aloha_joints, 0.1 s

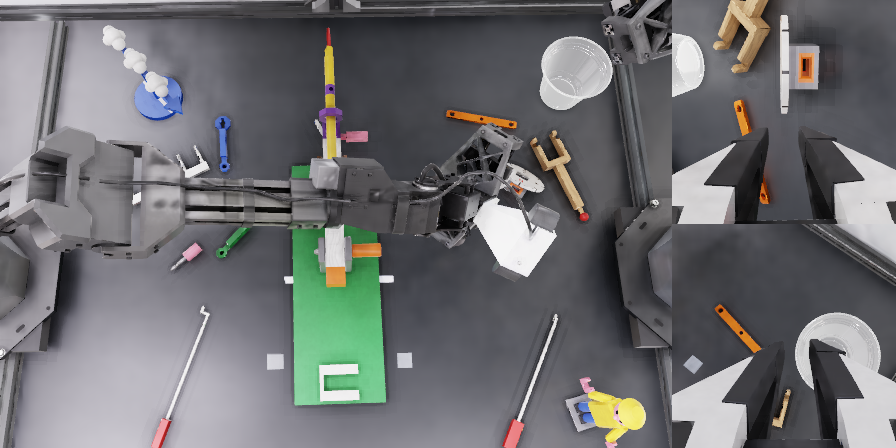R joints -55 -38 41 -1 48 0, 237 -300 261, 53 37 -76, 58 -81 1, 14. L joints 3 49 -32 38 39 19, 123 -200 74, 42 -57 -71, -62 39 -68, 17. Camera -156 -7 800, 29 1 -96, -1 -100 -1
[0.055, 0.860, -0.564, 0.656, 0.680, 0.330, 0.28, -0.956, -0.668, 0.707, -0.016, 0.832, 0.006, 0.23]

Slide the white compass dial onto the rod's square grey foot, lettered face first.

[0.066, 0.932, -0.651, 0.634, 0.686, 0.362, 0.30, -0.956, -0.668, 0.707, -0.016, 0.832, 0.006, 0.24]
